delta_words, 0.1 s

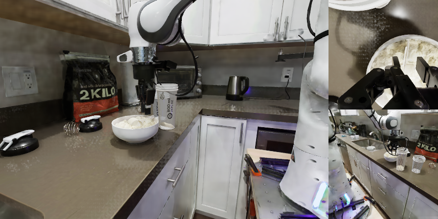R -68 145 606, 2 100 3, 45 2 -89, 31. Camera 245, 0 23 97, 100 0 0

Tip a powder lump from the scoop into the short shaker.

R right 16 up 55 near 8 tipnear 1 tipright 1 open 39
